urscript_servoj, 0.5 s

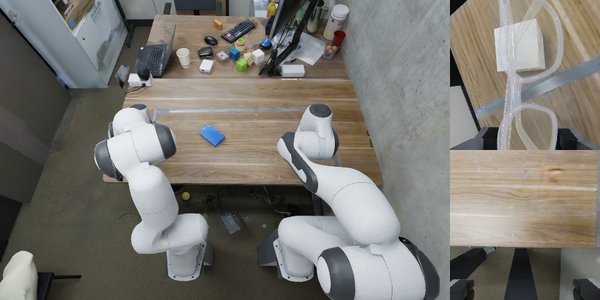R joints 0 -37 1 -159 -1 121 45, 329 -252 296, -2 -3 -100, 1 -100 3, 78. L joints 10 22 14 -128 12 136 -3, 443 478 93, -29 13 -95, 83 -46 -31, 42. Camera -122 47 1192, 46 2 -89, 0 -100 -2
servoj([-0.0087, -0.6482, 0.0190, -2.7766, -0.0197, 2.1076, 0.7893]) # right
rq_move(0) # right
servoj([0.1788, 0.3892, 0.2416, -2.2369, 0.2125, 2.3823, -0.0508]) # left
rq_move(119) # left

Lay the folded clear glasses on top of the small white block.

servoj([0.2057, 0.4497, 0.2712, -2.1255, 0.2137, 2.2710, -0.0331]) # left
rq_move(126) # left
